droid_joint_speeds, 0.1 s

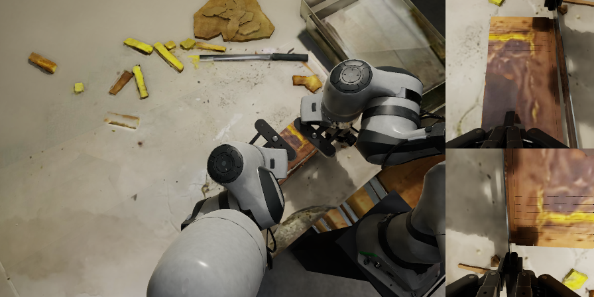R joints 57 -28 -74 -164 -60 134 -56, 299 -377 73, -10 -18 -98, 99 4 -11, 17. L joints -28 25 -25 -131 -34 172 69, 352 -183 61, 0 -42 -91, -100 -6 3, 0. Camera 233 58 943, 24 -19 -95, -61 -79 0

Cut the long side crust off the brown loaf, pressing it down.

[0.33, 0.13, -0.38, 0.02, -0.13, 0.22, 0.15, 1.00, 0.01, 0.00, -0.01, 0.00, 0.00, -0.01, 0.02, 1.00]
